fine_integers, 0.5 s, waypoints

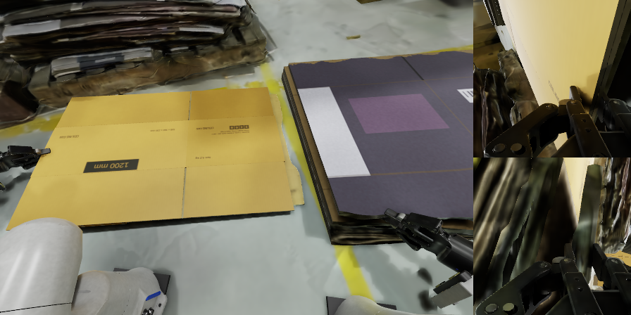R 262 -367 116, 61 73 -29, 21 21 96, 24. L 400 787 64, 59 -72 -37, -7 42 -91, 20. Camera 72 -10 684, 51 10 -86, 11 -99 -5
26184,-36732,11607,8000,21065,15755,2363,40032,78710,6401,-5303,22028,-13786,2025

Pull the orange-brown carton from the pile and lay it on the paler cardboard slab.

23103,-36312,10792,7300,21333,15845,4175,38718,81383,4723,-5224,22387,-13869,3525
